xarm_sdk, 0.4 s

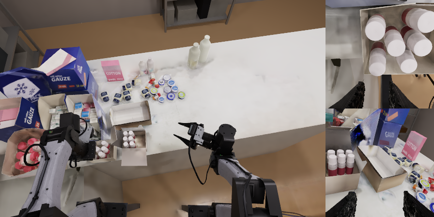R 312 -79 156, 38 91 -12, 90 -35 26, 49. L 210 284 107, 0 1 -100, 10 -99 -1, 27. Camera 52 -23 878, 44 1 -90, 3 -100 0
right.set_servo_cartesian([312.2, -78.9, 155.7, 115.1, -73.4, 133.0])
right.set_gripper_position(443)
left.set_servo_cartesian([209.6, 284.0, 107.3, -179.6, 0.0, 6.0])
left.set_gripper_position(247)

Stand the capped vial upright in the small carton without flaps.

right.set_servo_cartesian([312.2, -78.8, 155.8, 115.4, -73.6, 132.7])
right.set_gripper_position(451)
left.set_servo_cartesian([181.5, 277.1, 182.4, -179.5, -0.5, 5.9])
left.set_gripper_position(342)
